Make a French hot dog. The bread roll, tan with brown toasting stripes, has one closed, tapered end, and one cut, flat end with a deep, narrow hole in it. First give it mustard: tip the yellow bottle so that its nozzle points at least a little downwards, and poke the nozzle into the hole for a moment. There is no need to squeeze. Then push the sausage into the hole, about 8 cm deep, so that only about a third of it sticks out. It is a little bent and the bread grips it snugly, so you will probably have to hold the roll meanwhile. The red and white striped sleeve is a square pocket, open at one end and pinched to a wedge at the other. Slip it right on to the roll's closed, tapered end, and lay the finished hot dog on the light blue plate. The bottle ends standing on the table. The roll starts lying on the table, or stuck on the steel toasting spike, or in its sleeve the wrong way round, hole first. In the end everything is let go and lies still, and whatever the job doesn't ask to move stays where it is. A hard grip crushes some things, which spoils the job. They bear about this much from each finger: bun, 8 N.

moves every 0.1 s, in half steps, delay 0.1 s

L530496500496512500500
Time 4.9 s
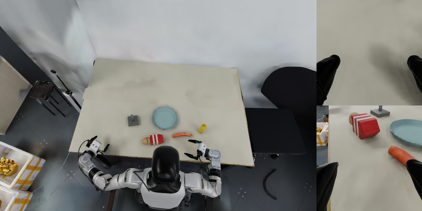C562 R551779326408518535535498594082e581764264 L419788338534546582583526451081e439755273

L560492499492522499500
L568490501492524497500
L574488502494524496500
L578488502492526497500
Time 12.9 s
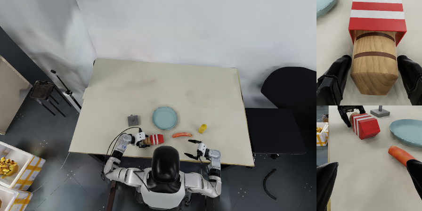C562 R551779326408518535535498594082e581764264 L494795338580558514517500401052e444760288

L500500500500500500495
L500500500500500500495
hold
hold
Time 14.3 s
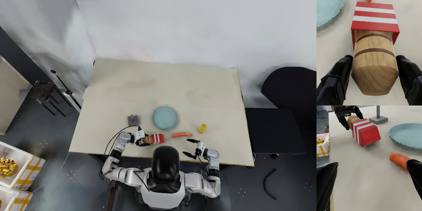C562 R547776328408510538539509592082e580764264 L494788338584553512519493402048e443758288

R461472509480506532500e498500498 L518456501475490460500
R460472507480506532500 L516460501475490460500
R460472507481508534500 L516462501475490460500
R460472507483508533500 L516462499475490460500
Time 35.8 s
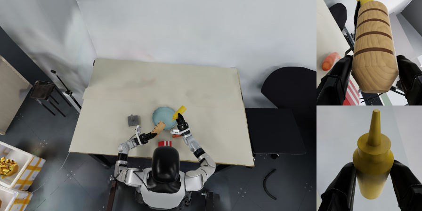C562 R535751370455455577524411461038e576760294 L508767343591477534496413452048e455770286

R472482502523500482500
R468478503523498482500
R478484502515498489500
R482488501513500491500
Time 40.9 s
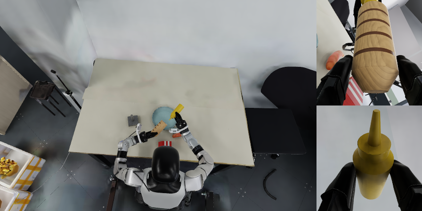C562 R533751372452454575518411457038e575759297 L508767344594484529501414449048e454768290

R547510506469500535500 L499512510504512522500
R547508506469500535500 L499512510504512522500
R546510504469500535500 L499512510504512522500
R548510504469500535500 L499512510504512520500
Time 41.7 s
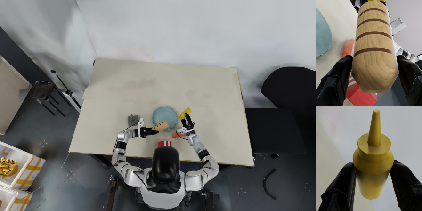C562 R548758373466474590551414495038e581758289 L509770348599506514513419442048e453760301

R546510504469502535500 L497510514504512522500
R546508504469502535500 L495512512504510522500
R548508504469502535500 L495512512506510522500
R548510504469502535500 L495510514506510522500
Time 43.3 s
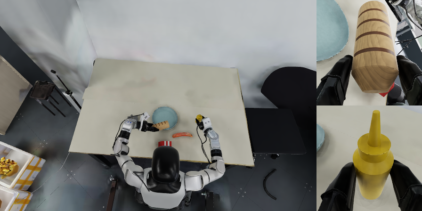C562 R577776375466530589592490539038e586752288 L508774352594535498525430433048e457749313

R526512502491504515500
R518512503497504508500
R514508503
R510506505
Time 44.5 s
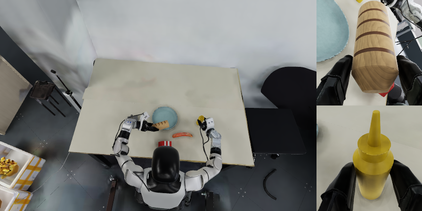C562 R581782376464532588593500538038e583753292 L508773352594535499525430433048e456749313

R510504497
R508504499
R508504499
R506504500
R504504498
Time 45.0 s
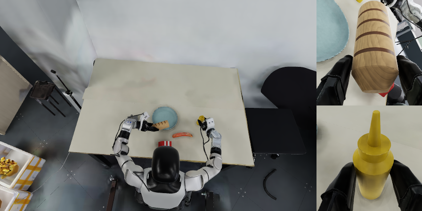C562 R581782376464531588593500538038e583753292 L508773352594535499525430433048e456749313

hold
hold
R500502498498500500537
R500502498498500500537
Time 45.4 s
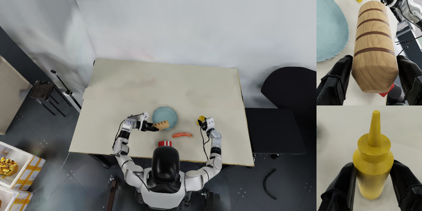C562 R582783376464533588593501538044e583753292 L508773352594535499525430433048e456749313

R498492502502498502524
R498488504504498502506
R498490504
R496490504
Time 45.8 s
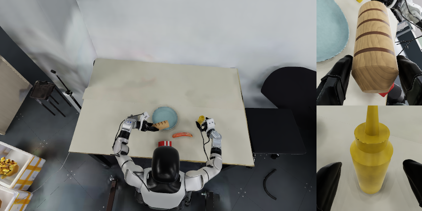C562 R582784375465534587593501537073e583753292 L508773352594535499525430433048e456749313

R498492504
R508476477
R520462450
R511456435496490496500
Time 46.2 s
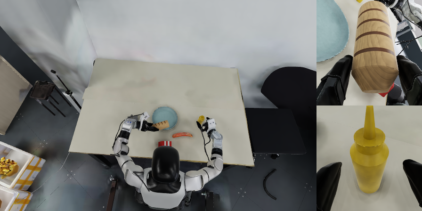C562 R584782373465533587593500537073e585752290 L508773352594535499525430433048e456749313

R493452440493478493500
R481458457491470487500
R473474466487466485500
R472488474482464481500
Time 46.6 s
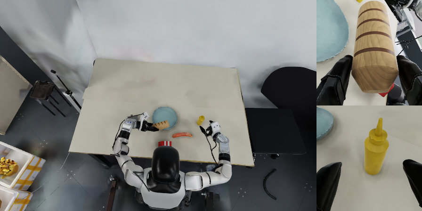C562 R584774364456539581587496549073e591745282 L508773352594535499525430433048e456749313

R476496476480462478500
R478504478480464478500
R484510477480466478500
R486516475480466476500
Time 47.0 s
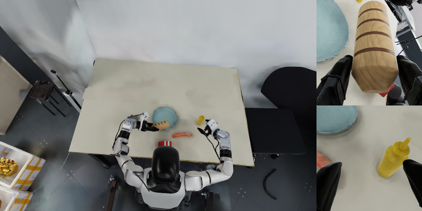C562 R577770361443550565572492569073e591740285 L508773352594535499525430433048e456749313

R486518475480466476500
R486524475480466476496
R484528477480466476500
R484532479480466476495
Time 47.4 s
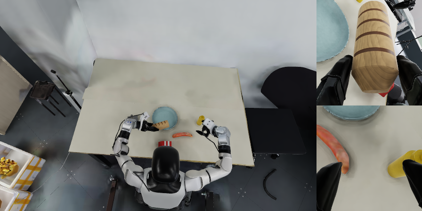C562 R572772357438564546553490584072e590738290 L508773352594535499525430433048e456749313

R484534479480466476495
R488534479482468477495
R492530481484474479495
R493526485487478483500
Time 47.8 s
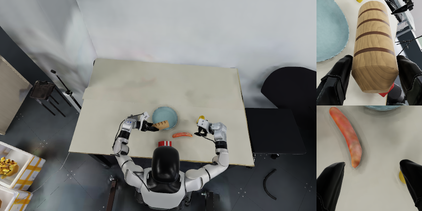C562 R567776354439575526532493595065e587738295 L508773352594535499525430433048e456749313

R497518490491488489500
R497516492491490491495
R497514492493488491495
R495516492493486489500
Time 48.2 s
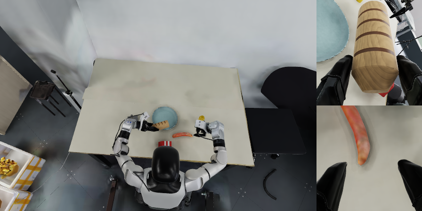C562 R565779352442580516522497597061e586738297 L508773352594535499525430433048e456749313

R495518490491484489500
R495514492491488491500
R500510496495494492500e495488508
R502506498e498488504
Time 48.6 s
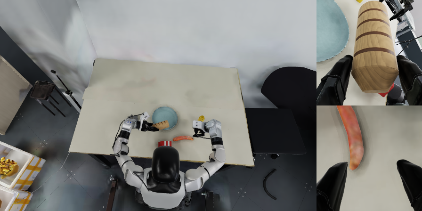C562 R564781351446584508513499599059e584738300 L508773352594535499525430433048e456749313

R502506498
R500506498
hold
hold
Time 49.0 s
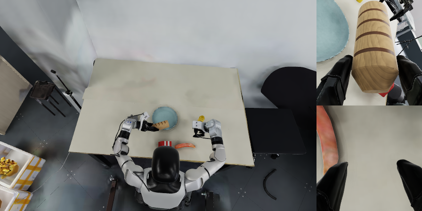C562 R564781350447584507512500599059e584736300 L508773352594535499525430433048e456749313

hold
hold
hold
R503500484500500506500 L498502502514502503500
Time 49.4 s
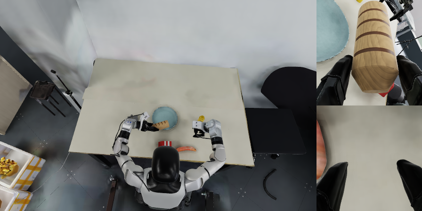C562 R564781350447584507512500599059e585736299 L508773352594535499525430433048e456749312

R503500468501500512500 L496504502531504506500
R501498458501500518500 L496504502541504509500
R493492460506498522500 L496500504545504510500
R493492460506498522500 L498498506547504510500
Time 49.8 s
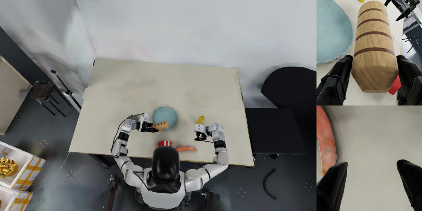C562 R566782344442581507514502599059e588736294 L507775352592538503526442423048e454751310

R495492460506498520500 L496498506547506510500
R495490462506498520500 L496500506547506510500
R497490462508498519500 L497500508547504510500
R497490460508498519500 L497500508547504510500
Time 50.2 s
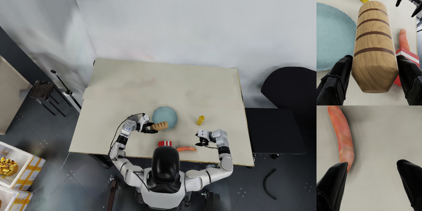C562 R566782337433574508515502599059e591736287 L506776353590542510526465410048e451753306

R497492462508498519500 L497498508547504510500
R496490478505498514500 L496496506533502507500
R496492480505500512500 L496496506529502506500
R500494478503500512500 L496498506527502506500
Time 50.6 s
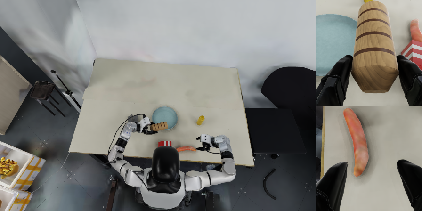C562 R567781331427567510514501599059e593735281 L506776354588543517525488404048e449754303

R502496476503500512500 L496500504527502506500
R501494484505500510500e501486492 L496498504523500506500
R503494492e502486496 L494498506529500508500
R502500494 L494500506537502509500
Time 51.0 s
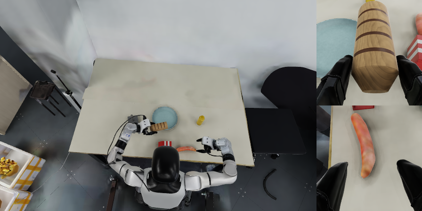C562 R567780327423563511514500599059e594733279 L505776354587544522524501403048e448755301

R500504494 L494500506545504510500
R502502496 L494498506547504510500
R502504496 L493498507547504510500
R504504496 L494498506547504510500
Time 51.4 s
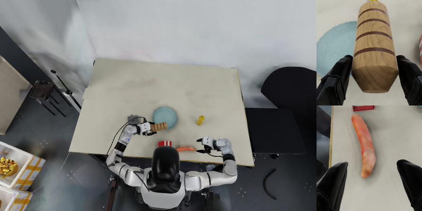C562 R566780327423562511514499599059e594733279 L504777355585543530521525405048e447756298

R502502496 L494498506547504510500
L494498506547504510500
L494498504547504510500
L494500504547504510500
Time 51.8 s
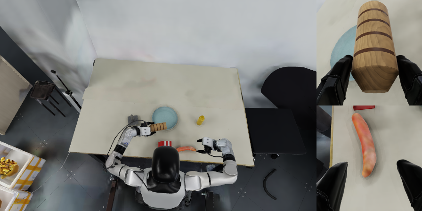C562 R567780327423562511514500599059e594732279 L503777356584539539516550415048e446758295

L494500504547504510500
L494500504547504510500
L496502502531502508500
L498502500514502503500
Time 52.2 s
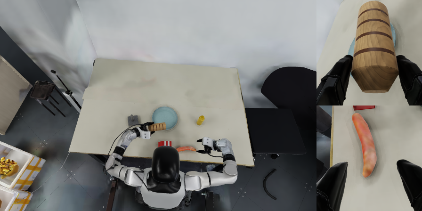C562 R567780327423562511514500599059e594732279 L502777357583533546510572431048e446759293

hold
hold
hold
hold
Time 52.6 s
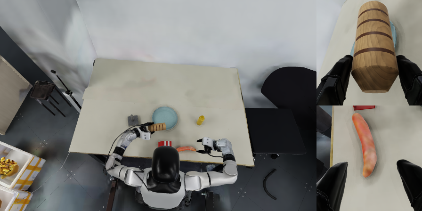C562 R567780327423562511514500599059e594733279 L502777357583532546508574433048e446759293

R488522503
R476544506
R470560502498498498486
R472562500498498496486
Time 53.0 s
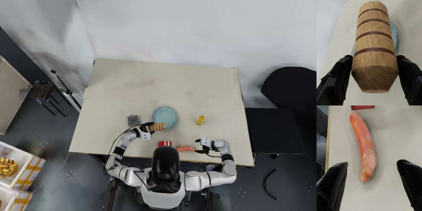C562 R564784327422561512515500599056e593735280 L502777357583532546509574434048e446759293

R478552502500498496489
R484542501500498496495
R490532501
R492524501
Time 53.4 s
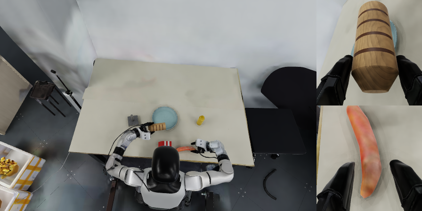C562 R560793328422562511514500599043e592740281 L502777357583532547509574434048e446759293

R494514500500500498460
R496508500500498498460
R498504500500498500473
R500504500500498500476
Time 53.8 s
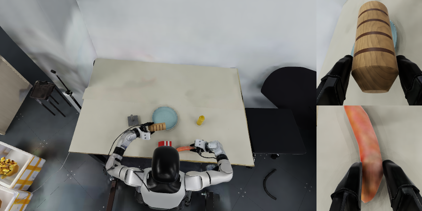C562 R559795328423563511515500599025e592742282 L502777357583532547509574434048e446759293

R498502500500498500476
R498504500500498498476
R496472504502498500490
R498442506
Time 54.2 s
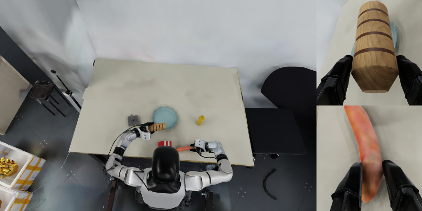C562 R559794328423563511514500599024e592741282 L502777357583532547509574434048e446759293

R487416541514500503490
R474406576527500508490
R475426588531502508490
R478446582529502508490
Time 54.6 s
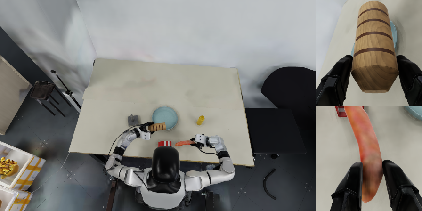C562 R557782336423562517514491599024e592737284 L502777357583532547509574434048e446759293

R486458579526504504490
R495470559520502502490
R495482559520502502490
R491490563522502502490
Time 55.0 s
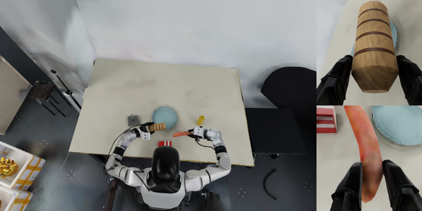C562 R554777348421557525516479597024e589739290 L502777357583532547509574434048e446759293

R489488565524502502490
R494488557522502502490
R498490544518502501490
R488490531514500501490
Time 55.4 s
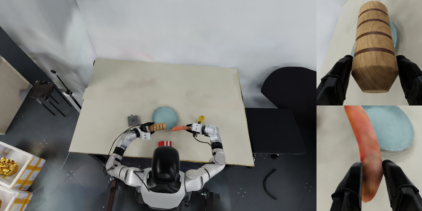C562 R552777357421553531517469594024e585743296 L502777357583532547509574434048e446759293

R483488519510500501490
R479486516510498501490
R477486512508498501490
R477488512508498501490
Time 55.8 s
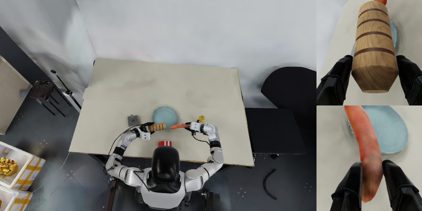C562 R550777360421551534518466592024e583744298 L502777357583532547509574434048e446759293

R477490510506498502490
R477490510506498502490
R481488508506498502490
R484488505506496502490
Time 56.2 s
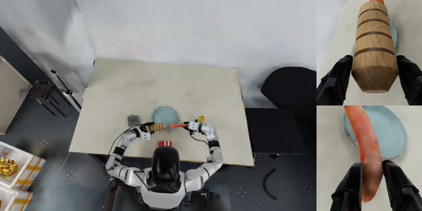C562 R548777361422551536518464592024e583745299 L502777357583532547509574434048e446759293

R488488505504496502490
R492488505
R494488504
R494488504
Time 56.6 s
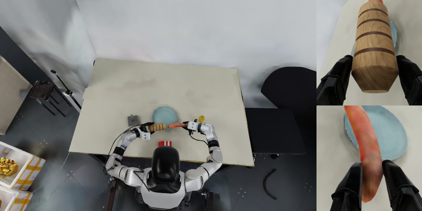C562 R547777362421551535518464592024e583745299 L502777357583532547509574434048e446759293

R496490502
R496492502
R498496500
R498496500
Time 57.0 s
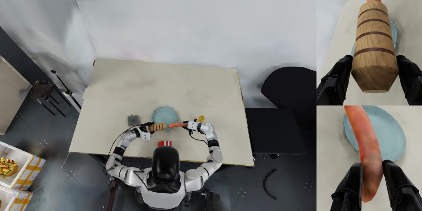C562 R546776362421550535517463591024e583744299 L502777357583532547509574434048e446759293

hold
hold
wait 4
R492500501500502500490
R484500499500504498490
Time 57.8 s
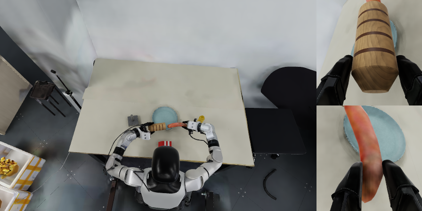C562 R546775362421550535517462591024e583744299 L502777357583532547509574434048e446759293

R476502496
R473508492
R471512490
R473510492
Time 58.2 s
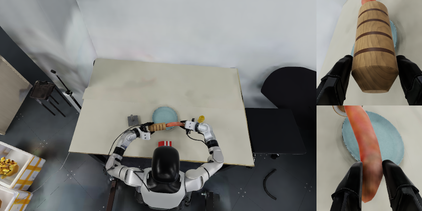C562 R542774362421549537519462590024e584744298 L502777357583532547509574434048e446759293

R473510492
R473510492
R473508492
R473506492
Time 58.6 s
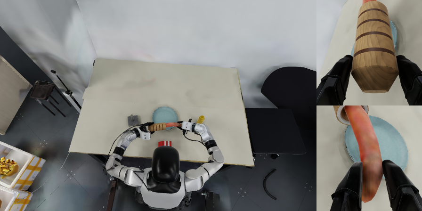C562 R537775361421549537519462591024e584744298 L502777357583532547509574434048e446759293

R471506494
R471506494
R470504496
R467502495
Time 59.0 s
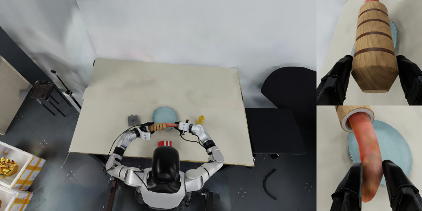C562 R532775360422550537519463591024e583744298 L502777357583531547509574434048e446759293

R467502495
R469502494
R472502496
R474500496
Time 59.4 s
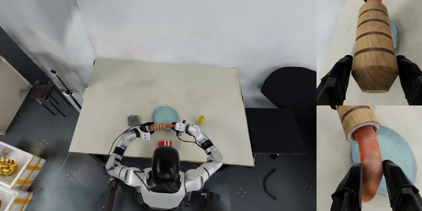C562 R528775360422551537519463591024e583744299 L502777357582532547509574434048e446759293

R474500496 L502498498
R474498496 L504498498
R474498496 L504498498
R472496496 L504498498
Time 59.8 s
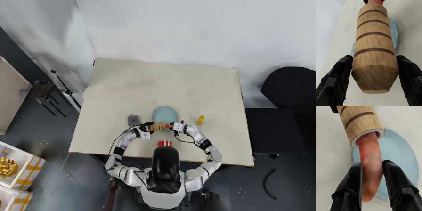C562 R525776359423551537520463591024e582744300 L502777358582532547509574434048e446759293

R476496496 L504498498
R482496497
R486496499
R488496499
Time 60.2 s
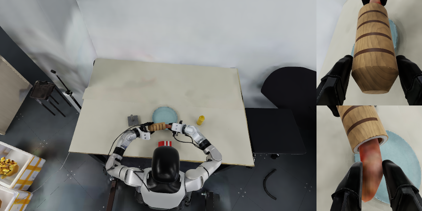C562 R523776359423551537519463591024e582744300 L502777357582532547509574434048e446759293

R488496499
R492496499
R494496500
R496496500
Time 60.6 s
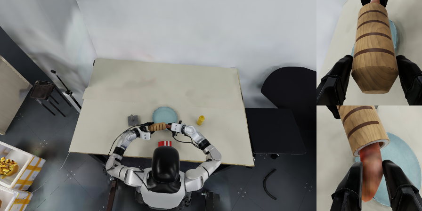C562 R522776359422551537518463591024e581744301 L502777357583531547509574434048e446759293

hold
hold
hold
L498502500500498502530
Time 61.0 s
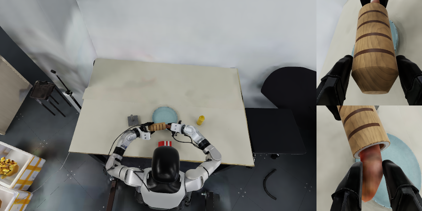C562 R521775359422551536518462591024e581744301 L502777357583531547509574434048e446759293

L498502500500500500530
L496502502498498502518
R504504500 L494504504
R504504500 L496502502
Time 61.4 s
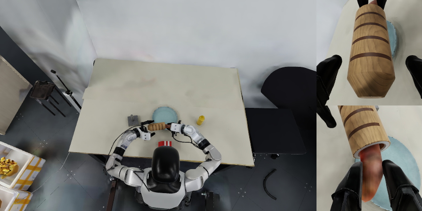C562 R521775359421550536517462591024e581744301 L503777357583532546509574434077e446759293

R504502500
R504502500
L477486484
L457474467
